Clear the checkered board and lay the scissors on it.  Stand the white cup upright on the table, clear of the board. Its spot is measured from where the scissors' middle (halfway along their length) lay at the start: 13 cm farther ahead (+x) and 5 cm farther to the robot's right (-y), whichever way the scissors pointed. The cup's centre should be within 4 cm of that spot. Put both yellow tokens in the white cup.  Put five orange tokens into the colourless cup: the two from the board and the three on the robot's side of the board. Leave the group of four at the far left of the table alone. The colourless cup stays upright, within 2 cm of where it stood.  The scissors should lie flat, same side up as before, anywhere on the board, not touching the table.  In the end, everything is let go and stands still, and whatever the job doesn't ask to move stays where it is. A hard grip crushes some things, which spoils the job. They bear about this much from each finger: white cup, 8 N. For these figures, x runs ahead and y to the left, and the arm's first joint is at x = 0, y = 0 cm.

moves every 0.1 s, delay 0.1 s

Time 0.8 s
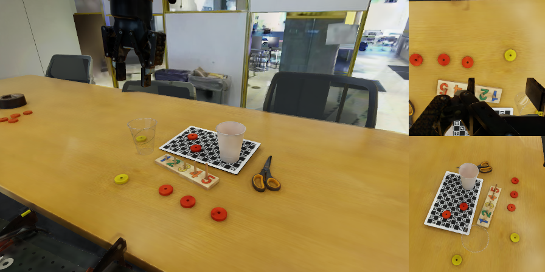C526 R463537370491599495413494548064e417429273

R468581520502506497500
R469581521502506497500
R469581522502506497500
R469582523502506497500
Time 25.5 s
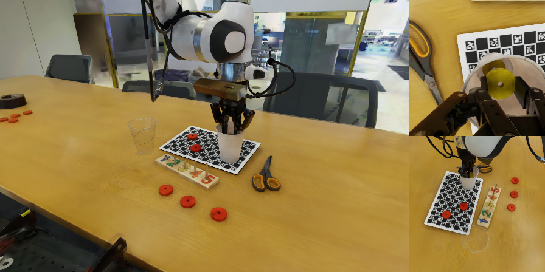C526 R521583408500600500423500563039e454455331

hold
R499493499
R499486499
R499467499
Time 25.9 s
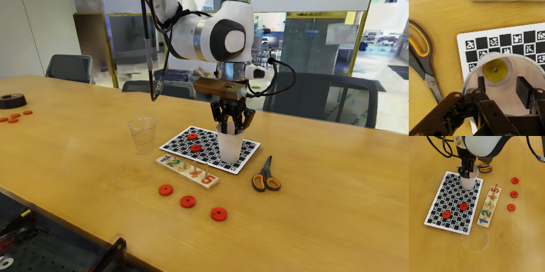C526 R521583408500600500423500563042e454454331

R498451498
R492447499495497501540
R487450501492494500540
R483465505481481498540
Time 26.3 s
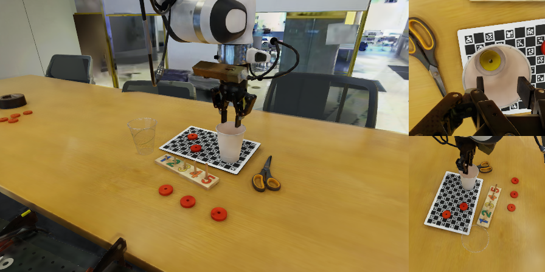C526 R520571409500600501422499563050e451450328

R482480509471469495533
R484493514465461493524
R487501519462458492515
R491508521461457491506
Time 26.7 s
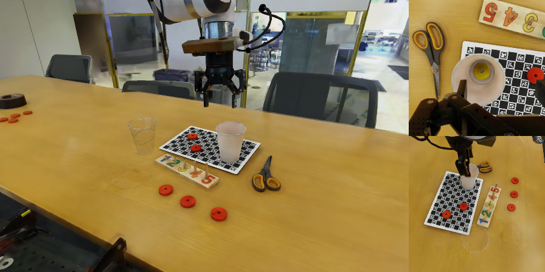C526 R511562409506597478407513535085e447451331

R495510522461456491500
R497511522461456490500
R498511522461457490500
R497514522462459490500
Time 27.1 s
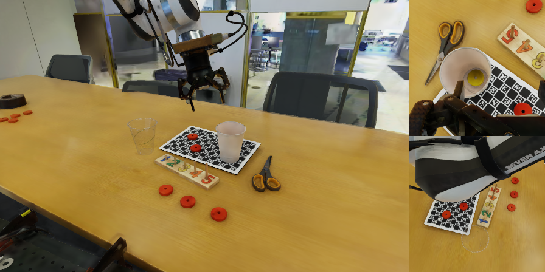C526 R504565414533580449406523475088e440463345

R496517523464460490500
R498525521466462490500
R500530519467463490500
R504526515473470491500
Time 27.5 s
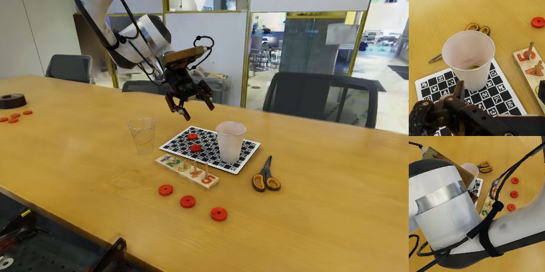C526 R500571417556561445423514437088e434472353

R507521511478476491500
R509511509485483492500
R510504508489487494500
R510498508494491495500
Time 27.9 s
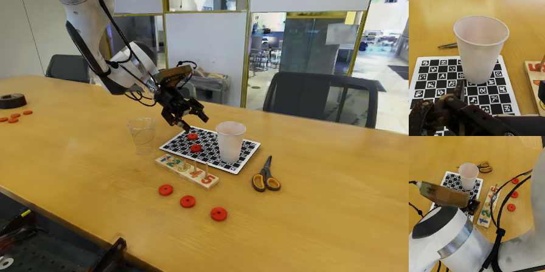C526 R499580419571547448441501419088e429480357

R509496508497494495500
R507495509499496495500
R506496509500497495500
R505496509500497496500
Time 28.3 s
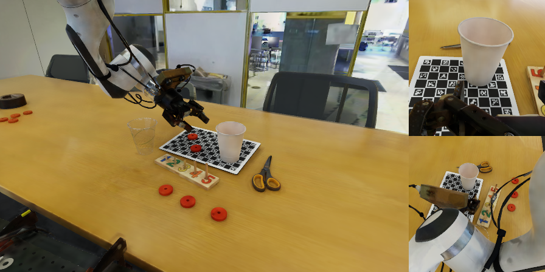C526 R500580419573545449444498417088e429480358

R505496509500497496500
R504498508500497496500
R503500506500498497500
R502502505
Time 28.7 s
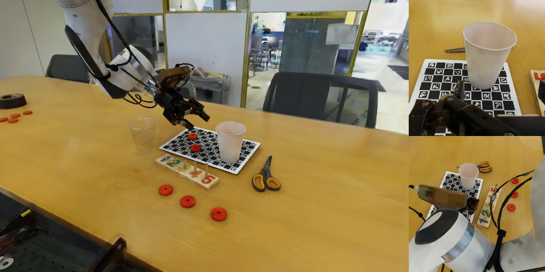C526 R501578420576542450446499416088e428480358

R502503503
R502502503
R502501502
hold
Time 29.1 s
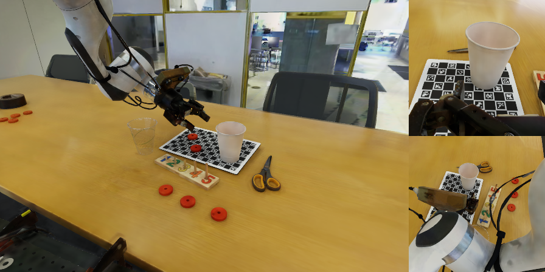C526 R502579421577541451446499416088e427482358

hold
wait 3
R505504495
R510507492
R523514484
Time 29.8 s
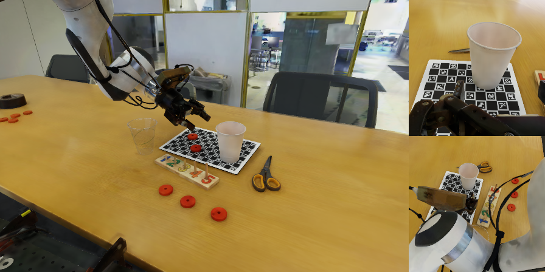C526 R502579421577541451446500416088e428482359

R535520478
R540523473
R539523471
R531519475
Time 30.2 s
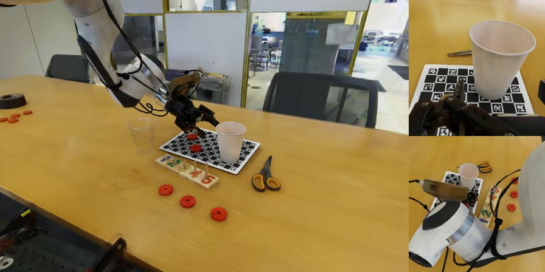C526 R512585416576541451446500416088e432484359

R523514479
R515509484
R511507487
R508505489
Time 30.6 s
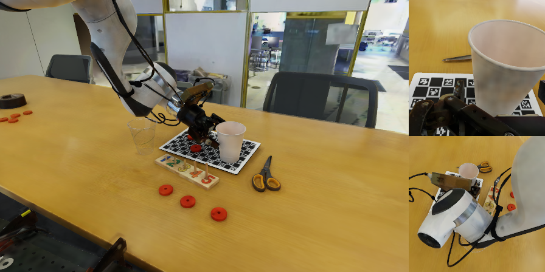C526 R521590411576542450445500416088e436485358

R506504490
R505503491
R503502492
R502501493
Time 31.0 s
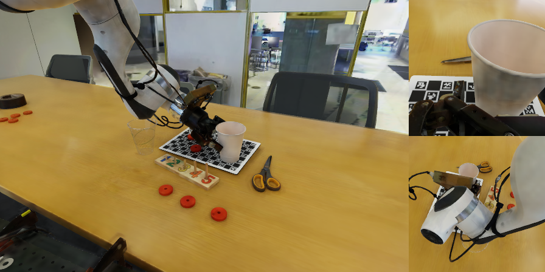C526 R523591409576541450445500416088e437485358

R500501494
R499500495500499501494
R499500495500499501494
R501494493500500500495
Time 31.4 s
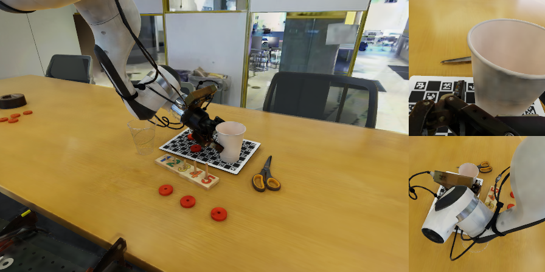C526 R523592409576542451446500416084e437485358

R502488492
R504481491
R504475491
R503469493
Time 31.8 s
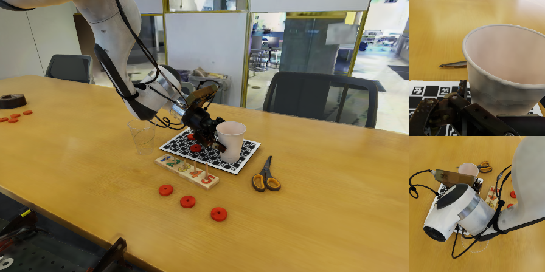C526 R525590407577541450446500416082e437484357

R501464495
R499466497
R498469497
R497476497498499503500
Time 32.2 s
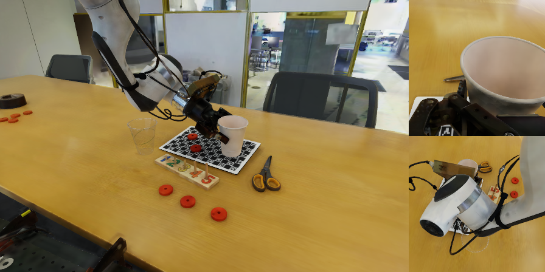C526 R526582407577541451445503416082e437478355

R497482496498499502500
R497487496497499502500
R497491496497499502500
R497493496497499502500
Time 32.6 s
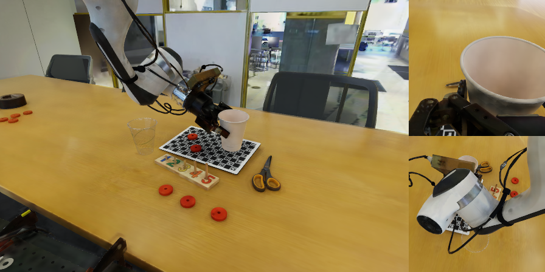C526 R526578407577542451445503416082e437475354

R497493497497499502500
R498493498498499502500
R498493498
R498493498
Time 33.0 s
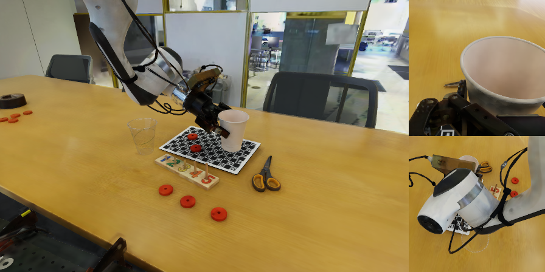C526 R526578407577542451446502416082e437474354

R498495499
R498498499
R498500500
R498502500
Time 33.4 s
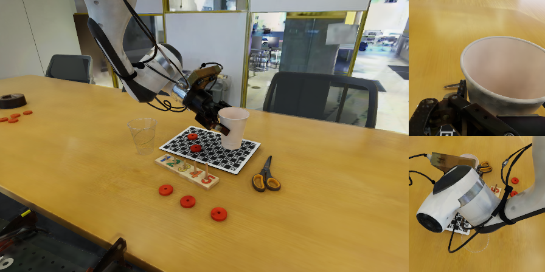C526 R526576406576542451446500416082e437473353

R499502500
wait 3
R505500502
R510500503500499499500
R524500506500496499500
R537501508500493500500
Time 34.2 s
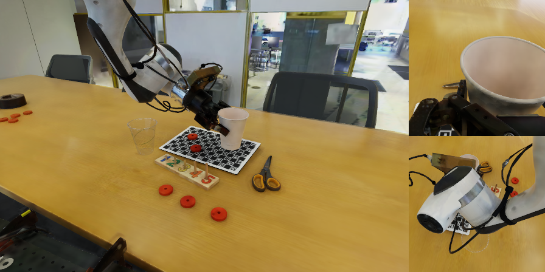C526 R526576406577542452447500415082e437473353

R556502512500490500500
R569503514500488500500
R578504516500486500500
R582505519500485500500
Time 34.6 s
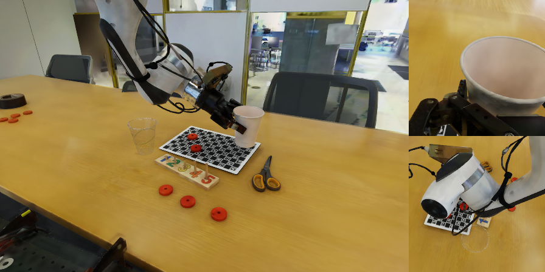C526 R540575408581542460455500410082e441473352

R581506521500485500500
R578507523499485499500
R569508523499487499500
R561509523499488499500
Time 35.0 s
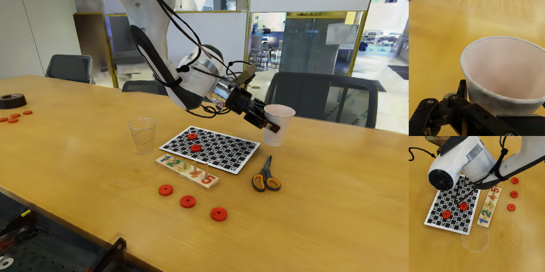C526 R562575411586543472469500405082e450477350

R546516521500491499500
R534521519500494498500
R521528517500496498500
R513531516500497498500
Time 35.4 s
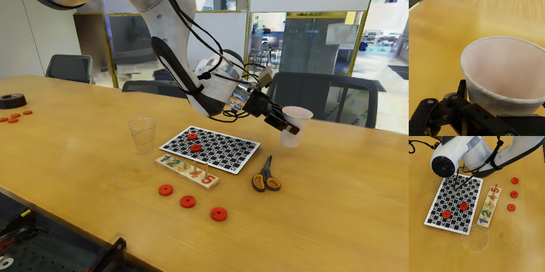C526 R575578413587544478475500403082e457484350

R510533514500497498500
R509533512500498498500
R506530511
R503528510502499498500
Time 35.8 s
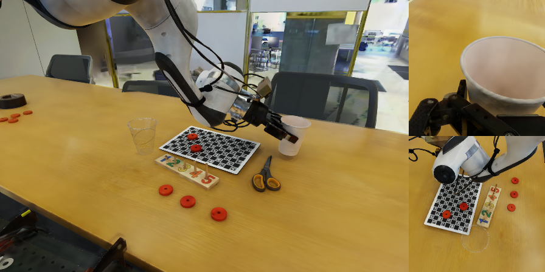C526 R575586414588543478477498403082e458490351

R499524510503499498500
R496520510503499498500
R495515511503499498500
R496512510502499498500
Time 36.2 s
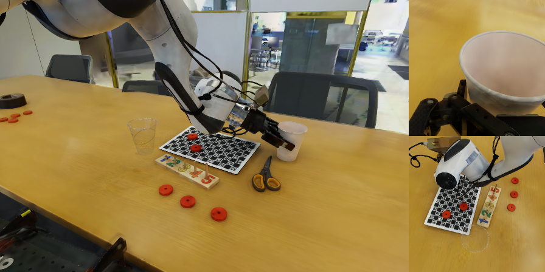C526 R573592415588543479477498403082e458494352

R499509509502499498500
R502507507502500498500
R504506506502500498500
R504505505502500498500
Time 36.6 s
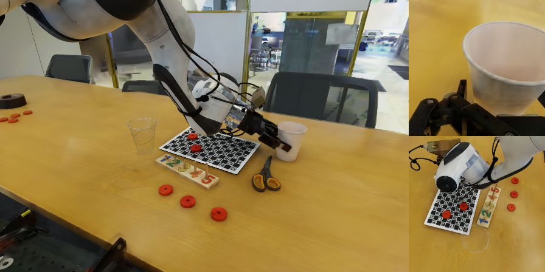C526 R572593416588543479478498402082e457495353

R504505505502500498500
R504505505502500498500
R504505505
R504504504
R504502502
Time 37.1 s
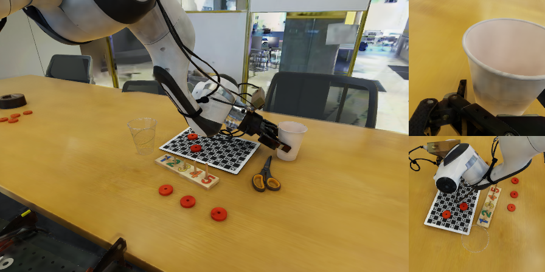C526 R572594417588543480478499402082e457496353

R503500501
R502498500
R501498500
hold
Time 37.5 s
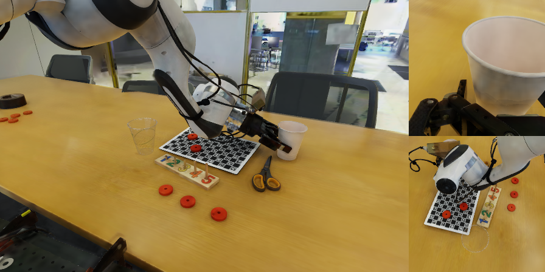C526 R573595417589542480478500402082e457498353

hold
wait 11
R498500499500500500506
R498500499500500500506
R492500497500500500505
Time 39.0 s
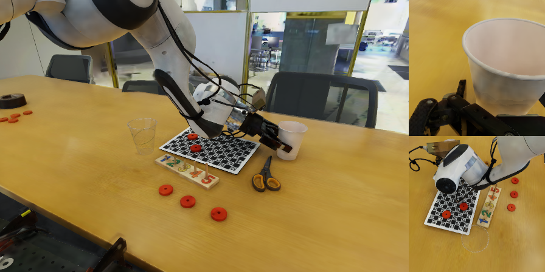C526 R573594417589542480478500402085e457498353

R485500496
R472499498
R460497502
R449490505
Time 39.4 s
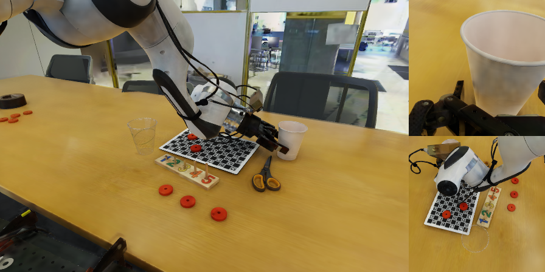C526 R570596418588542481479499402088e456497354

R444484506
R437478504503506503476
R433474502507510507476
R430479496515519517479
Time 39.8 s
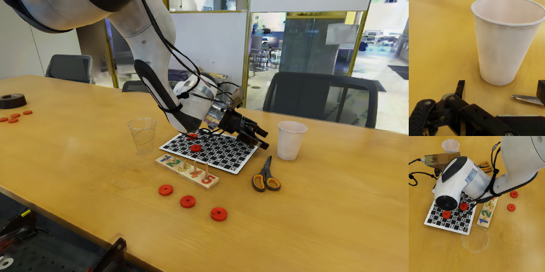C526 R554594423588544481479501402080e449490355

R429484492521527525489
R429489489525532531500
R430492488527535534500
R431495488528535535500
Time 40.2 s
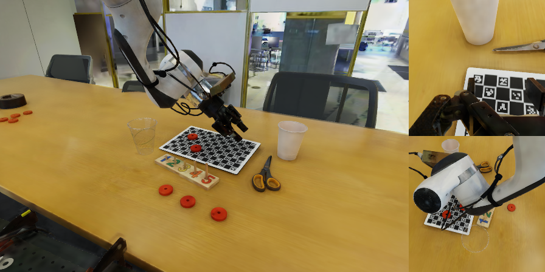C526 R533590425569568475455512411064e447478352

R431497489528536535500
R429498491529535535500
R428499494529535535500
R433507494526532531500
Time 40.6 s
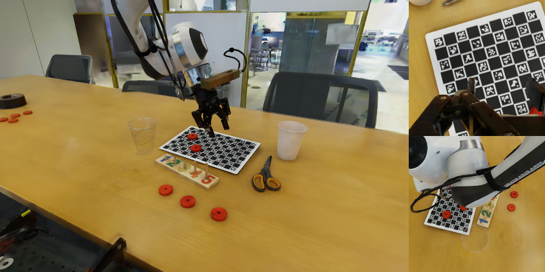C526 R510589426526595483421511440064e453466342

R440514493523529527500
R457525492515520517500
R472534492508513510500
R484532493504508505500
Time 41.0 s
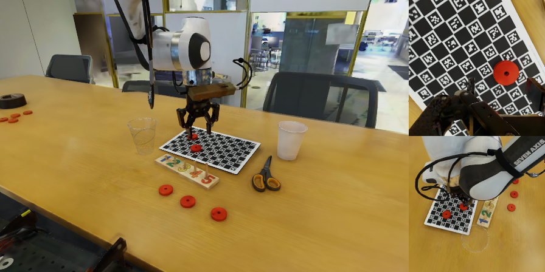C526 R497593425503600497409502458064e457461336

R491529498502506503500
R497522500502505502500
R500517501502504501500
R502512502502504501500
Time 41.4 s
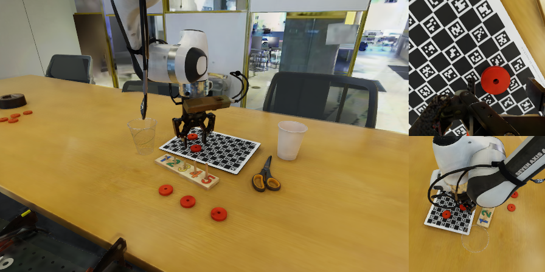C526 R493599424501600499409500460064e458463336

R502509501501504501500
R503507501501504501500
R503506501501504501500
R503506501501504501500
R503506501501504501500
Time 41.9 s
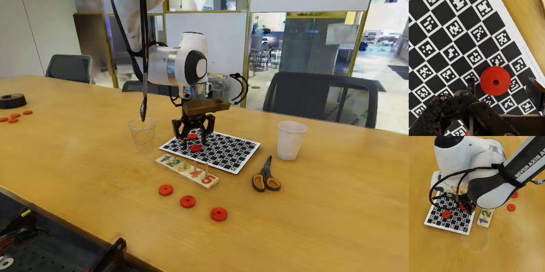C526 R493601424501600499408500460064e458464337

R503506501501504500500
R503505501
R502503501
hold
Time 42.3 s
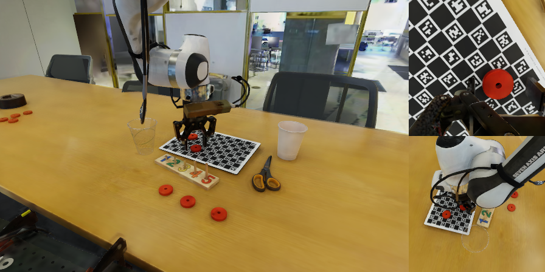C526 R494602424500600500407500463064e459464337

R499499502
R499498502
R500498501
hold
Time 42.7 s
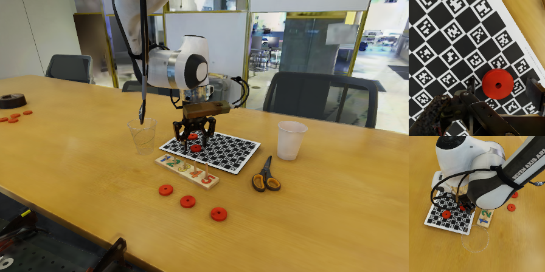C526 R493602424500600500407500463064e458465338

R502499499
hold
hold
hold
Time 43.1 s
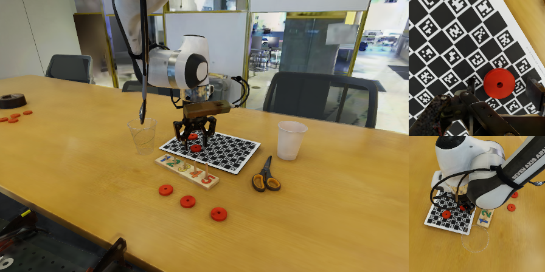C526 R494602424501600500407501464064e458465338

hold
hold
R499500500500499501460
R499500500500499501460
R499500500500499501460
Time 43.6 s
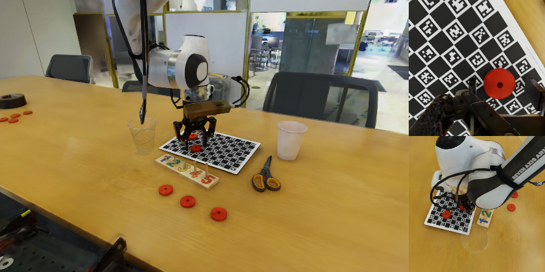C526 R494602424501600500407501464056e458465338

R499500500500499501460
R499494500500499501460
R499488499500499501463
R494471499499501501463
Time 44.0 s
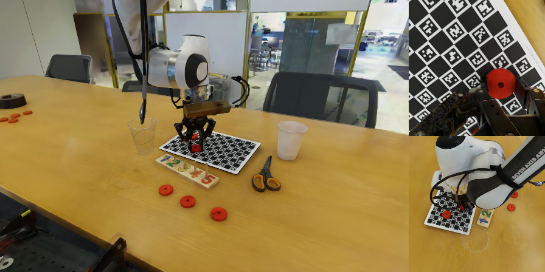C526 R494602425501600500407501464037e458464337

R489454498499503501463
R472440496499512501490
R456432493498520500490
R442431488498526500490
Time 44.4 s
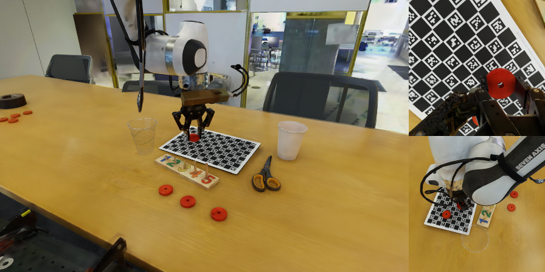C526 R491591428500600502405500469037e455459335

R433432485497529500490
R425444483497531500490
R423456481497532499490
R428480480497529499490
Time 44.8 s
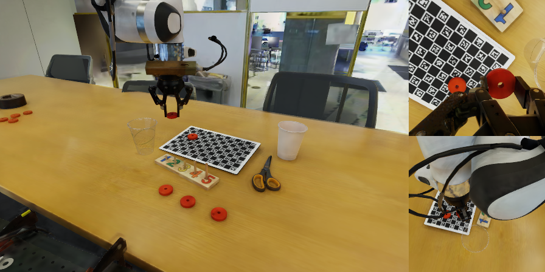C526 R472572430499600502400499497037e443448329

R436499480497526499490
R457523481498518499490
R475540485499511499490
R493545489500506499490
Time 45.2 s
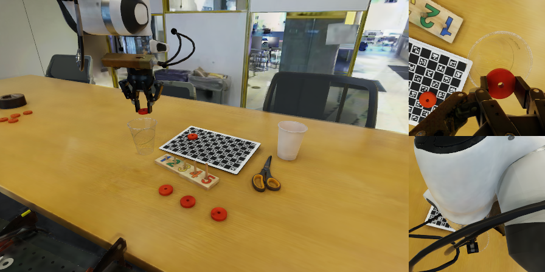C526 R452571427499600499402499519037e435443327

R502546492500504499490
R505538496500503498490
R505529498501502498490
R503520500501501497490
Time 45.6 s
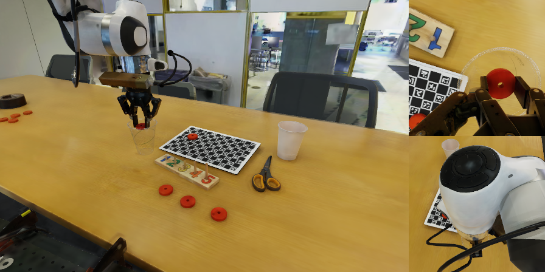C526 R450583425497600499403498522037e436447331

R502513500501501497490
R502508500501500497490
R503505500501500497490
R504503499500500497490
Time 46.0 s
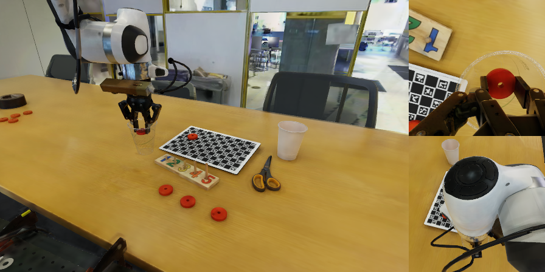C526 R450586425497600499403497523037e437448333

R504503499500500497490
R504503499500500497490
R503503499500501497490
R501503499
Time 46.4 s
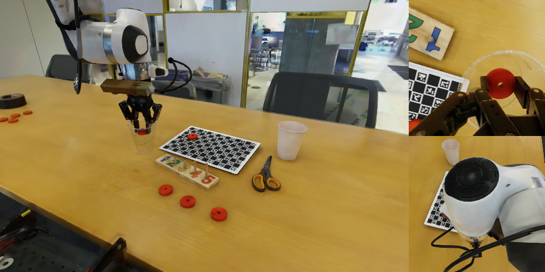C526 R451587425499600499403499523037e437448333

R500502499
hold
hold
hold
